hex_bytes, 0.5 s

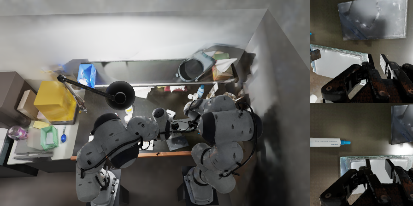R 273 1198 533, -23 97 -5, -95 -23 -20, 34. L 120 1196 501, 30 95 6, -93 31 -19, 21. Camera 1259, 0 85 53, 100 0 0

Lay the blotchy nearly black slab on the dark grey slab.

9C296284376F831763CBA9FD96C77D7FF7D476FC39
